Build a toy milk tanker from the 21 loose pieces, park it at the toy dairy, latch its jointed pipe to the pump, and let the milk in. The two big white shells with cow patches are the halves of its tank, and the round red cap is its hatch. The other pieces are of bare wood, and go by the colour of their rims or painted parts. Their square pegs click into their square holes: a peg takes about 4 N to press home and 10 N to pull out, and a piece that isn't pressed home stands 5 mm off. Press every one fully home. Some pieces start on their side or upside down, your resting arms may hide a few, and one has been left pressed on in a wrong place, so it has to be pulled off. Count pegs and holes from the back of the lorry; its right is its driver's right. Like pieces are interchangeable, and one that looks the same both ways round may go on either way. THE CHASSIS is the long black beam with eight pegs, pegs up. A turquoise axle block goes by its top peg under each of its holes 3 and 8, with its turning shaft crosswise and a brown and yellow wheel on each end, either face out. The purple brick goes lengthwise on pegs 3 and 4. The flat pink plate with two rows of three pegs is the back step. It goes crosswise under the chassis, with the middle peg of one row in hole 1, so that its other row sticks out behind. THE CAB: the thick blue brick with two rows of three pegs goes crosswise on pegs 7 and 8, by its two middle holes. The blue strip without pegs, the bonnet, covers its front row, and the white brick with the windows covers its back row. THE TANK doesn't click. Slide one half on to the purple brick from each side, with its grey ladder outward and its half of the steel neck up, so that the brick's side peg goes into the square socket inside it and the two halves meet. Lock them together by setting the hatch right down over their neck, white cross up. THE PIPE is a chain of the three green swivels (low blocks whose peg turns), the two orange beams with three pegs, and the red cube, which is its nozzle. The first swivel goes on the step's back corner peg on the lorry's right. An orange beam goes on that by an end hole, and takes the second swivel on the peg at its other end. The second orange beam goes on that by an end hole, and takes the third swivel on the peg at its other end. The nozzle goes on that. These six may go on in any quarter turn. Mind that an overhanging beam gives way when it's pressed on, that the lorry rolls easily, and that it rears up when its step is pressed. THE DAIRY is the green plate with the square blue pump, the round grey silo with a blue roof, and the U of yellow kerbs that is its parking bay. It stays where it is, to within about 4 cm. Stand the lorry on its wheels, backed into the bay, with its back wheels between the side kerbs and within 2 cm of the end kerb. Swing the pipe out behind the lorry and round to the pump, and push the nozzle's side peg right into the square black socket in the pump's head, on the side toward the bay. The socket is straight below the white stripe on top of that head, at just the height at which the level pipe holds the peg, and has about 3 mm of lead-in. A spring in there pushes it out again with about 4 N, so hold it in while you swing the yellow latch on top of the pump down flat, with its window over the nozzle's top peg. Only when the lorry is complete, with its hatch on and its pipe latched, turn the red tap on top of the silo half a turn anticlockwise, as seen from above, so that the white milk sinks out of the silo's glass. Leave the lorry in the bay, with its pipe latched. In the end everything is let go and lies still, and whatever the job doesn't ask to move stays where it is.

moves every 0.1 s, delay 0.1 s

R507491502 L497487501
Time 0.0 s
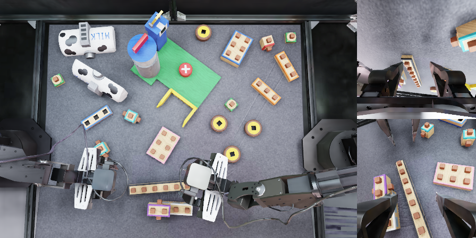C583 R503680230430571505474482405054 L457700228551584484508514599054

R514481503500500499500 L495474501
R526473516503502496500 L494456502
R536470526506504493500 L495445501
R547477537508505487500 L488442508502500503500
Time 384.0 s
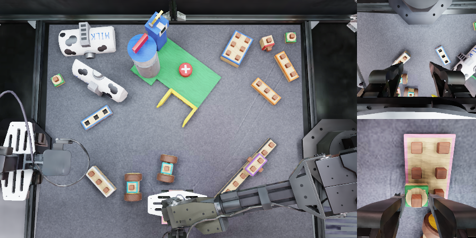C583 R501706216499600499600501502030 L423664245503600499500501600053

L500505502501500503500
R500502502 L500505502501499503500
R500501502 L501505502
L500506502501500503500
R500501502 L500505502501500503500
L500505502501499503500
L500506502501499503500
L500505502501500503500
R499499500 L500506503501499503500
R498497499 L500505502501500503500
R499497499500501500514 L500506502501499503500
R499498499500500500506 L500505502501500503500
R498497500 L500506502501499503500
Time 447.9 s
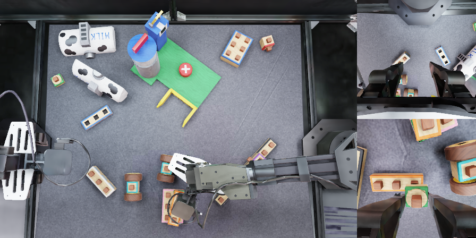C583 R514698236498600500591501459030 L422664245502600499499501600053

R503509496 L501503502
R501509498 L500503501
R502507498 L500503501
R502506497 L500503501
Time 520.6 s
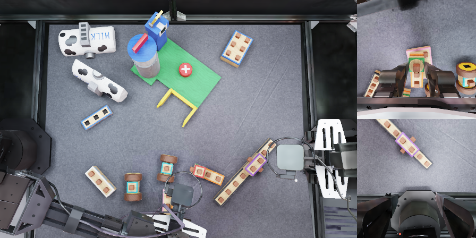C583 R575661246496600501501501400053 L499697202504600500402504520031

R500507502501501497500 L497516500504499502490
R500507502501501497500 L497517499504499502490
R500507502501501497500 L497517498505500502490
R500506502501501497500 L498519501505499502490
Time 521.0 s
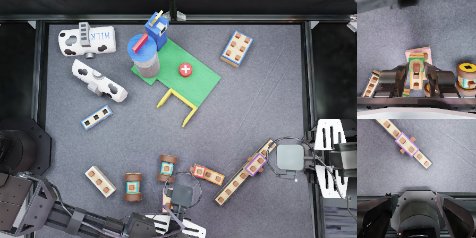C583 R575661246496600501501501400053 L499700203504600504402503519031

R500507501500500497500 L498515499503500502490
R500507502501501497500 L497515499502500502490
R500507502501501497500 L497515500
R500507502501501497500 L496515501502500502490
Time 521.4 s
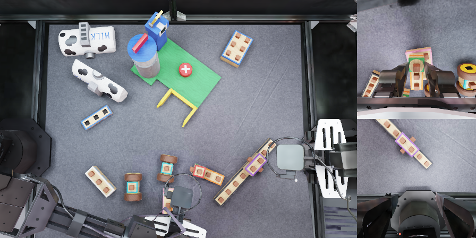C583 R575661246496600501501501400053 L499700202505600505402504518031

R500507501500501497500 L496515500502501503490
R500507501500500497500 L496515501502501503490
R500507502501500496500 L497509501500500503490
R500507502501501496500 L497504499498501503490
R500507502501501497500 L499502501497501504490
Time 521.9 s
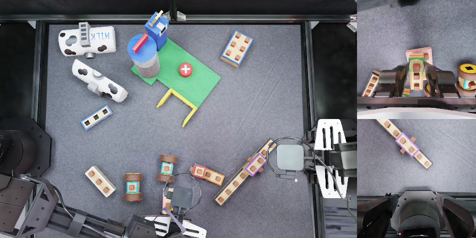C583 R575661246496600501501501400053 L499700202504600505402503519031

R500507501500501497500 L500498499497500503490
R501507502501501497500
R500507502501500497500
R500507501501501497500
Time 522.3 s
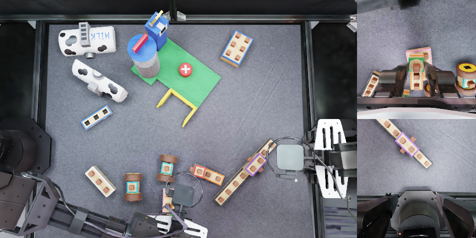C583 R575661246496600501501501400053 L499699202502600502402502518031

R500507502501501497500 L499503498
R500507501500501497500 L499503499
R500507502501501496500
R500507501500500497500 L499502500
R500507501500500497500 L500502501
R500507501501501497500
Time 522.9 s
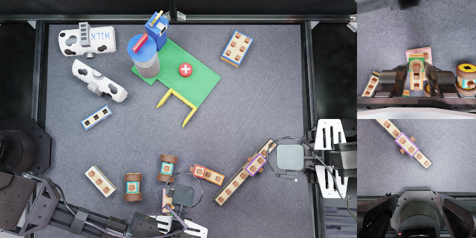C583 R575661246496600501501501400053 L499699202502600502402501518031

R500508501501501496500
R500507502501500497500
R500507502501500497500
R500507502501501497500
R500507501500501497500
R500507501500500497500
R500507501500500497500
R500507502501500497500
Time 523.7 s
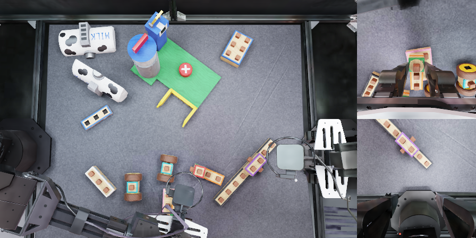C583 R575661246496600501501501400053 L499699202502600502402501518031

R500507502501501497500
R500507502501501497500
R500507502501501497500 L501497499
R500507502501501496500 L501494500
R500507502501501497500 L500496500500500501524
R500507501500501497500 L500497500500501500524
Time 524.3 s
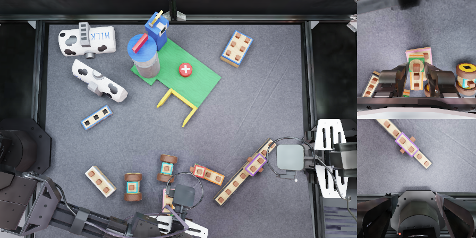C583 R575661246496600501501501400053 L499698202501600501402501518033

R500506502500501497500 L500499501500500500520
R500507502501501497500
R500507502501501497500
R500507501501501496500
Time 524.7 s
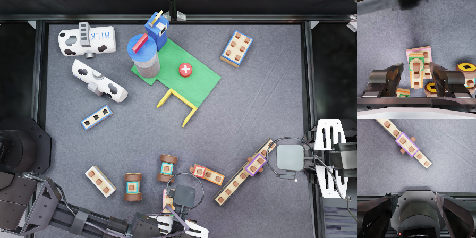C583 R575661246496600501501501400053 L499698202501600501402501519053

R500507502501501497500
R500506501 L499487501
R500507501500500497500 L499476500
R490511498500503497500 L498459502500501500500
R480515494500506497500 L497445504499503498500
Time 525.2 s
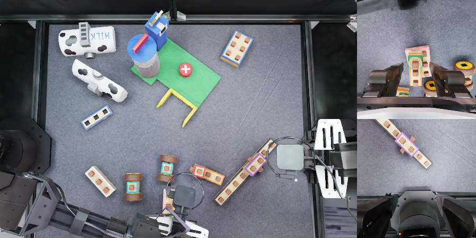C583 R574662246496600501500501400053 L499693202499600502402499519053

R463524488501509497500 L479447517499513498500
R449527483501512498500 L463454529499522498500
R440532480501514498500 L450463540500527499500
R438535479501514499500 L445470542501528500500
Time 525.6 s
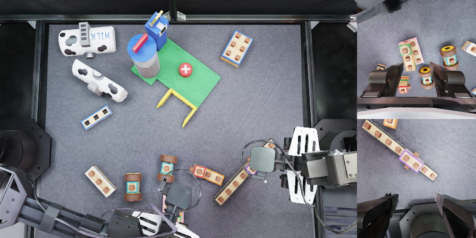C583 R559669240499600501485501401053 L488677209501600501409501542053

R438538477500514499500 L441477541501529501500
R438540476500514499500 L440479541501529500500
R444540478501513499500 L439483540501528500500
R450539479501512500500 L438485539501529501500
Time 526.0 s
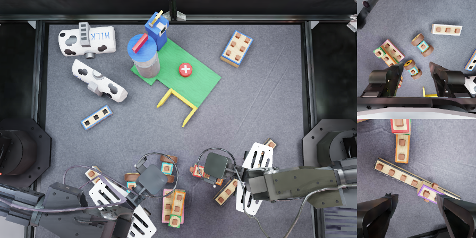C583 R538682232500600501468501405053 L467667223502600500432501573053

R469539487501507500500 L438489537501530501500
R486538495 L436492537501529502500
R496534501 L435494536501529502500
R501532502 L434497536501529502500
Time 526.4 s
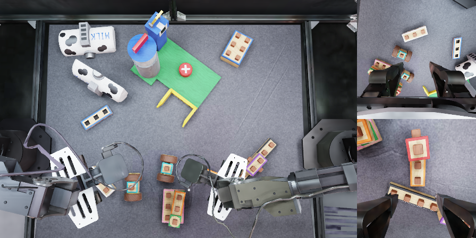C583 R529693228498600501462500407053 L445661235503600499466501594053

R504523503 L439501532501527503500
R504514502 L445503528501524503500
R505509503 L463513518501516504500
R504508503 L479521510501508504500
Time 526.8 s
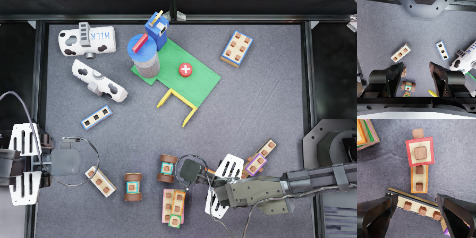C583 R529696228498600501462500407053 L425660245504600499496501600053

R505508503 L492518503501503504500
R505508503 L497512501500501503500
R504507504 L499508499500501503500
R504507503 L500508500500500503500
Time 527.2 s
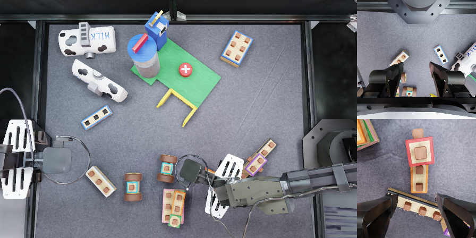C583 R529697228498600501462500407053 L423663246503600500499500600053

R504508503 L501507499
R505508503 L500507500500501503500
R505508503 L500507500500500503500
R504507503 L500506500500500503500
